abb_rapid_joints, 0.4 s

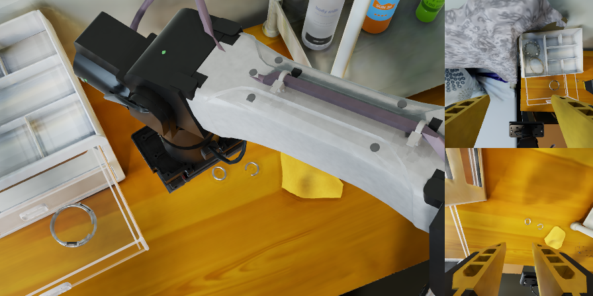R joints 33 102 81 -68 5 23, 285 -61 110, 7 -4 -100, 17 -98 5, 38. L joints 12 78 99 -83 7 10, 282 268 310, 47 -2 -88, -1 -100 2, 94. Camera 68 1 743, 32 -14 -94, -39 -92 0
T_ROB_R: MoveAbsJ [32.8,101.6,80.8,-67.7,4.6,22.8], vmax, fine, tool0;
T_ROB_R: g_MoveTo 37.8;
T_ROB_L: MoveAbsJ [12.0,77.7,98.6,-83.3,7.2,10.4], vmax, fine, tool0;
T_ROB_L: g_MoveTo 93.8;

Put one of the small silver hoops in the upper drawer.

T_ROB_R: MoveAbsJ [27.1,102.5,74.1,-61.5,0.9,13.2], vmax, fine, tool0;
T_ROB_R: g_MoveTo 37.2;
T_ROB_L: g_MoveTo 94.0;
